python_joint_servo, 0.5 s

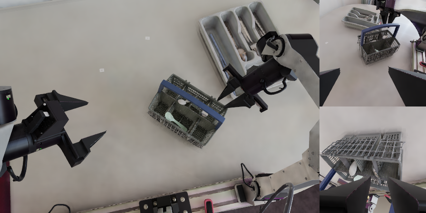R joints -9 106 81 -84 -37 33, 284 -236 158, -18 63 -76, -78 -56 -27, 29. L joints -12 76 78 -62 36 44, 273 125 293, 28 -65 -70, -92 -40 1, 87. Camera 151 -11 761, 25 -5 -97, -19 -98 0
right.servo_j([-0.160, 1.856, 1.410, -1.469, -0.654, 0.584])
right.gripper.move(0.029)
left.servo_j([-0.211, 1.330, 1.360, -1.089, 0.626, 0.765])
left.gripper.move(0.087)

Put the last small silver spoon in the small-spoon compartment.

right.servo_j([-0.169, 1.786, 1.311, -1.404, -0.746, 0.711])
right.gripper.move(0.030)
